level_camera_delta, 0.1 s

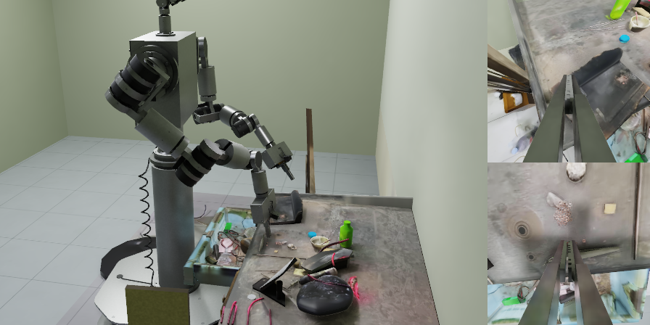R 91 883 1662, 16 99 -2, -34 4 -94, 3. L 202 795 2000, 55 74 -38, -58 0 -82, 0. Camera 922, 0 34 94, 100 0 0

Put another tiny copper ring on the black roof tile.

R500490528501483490497 L500498497500500500500
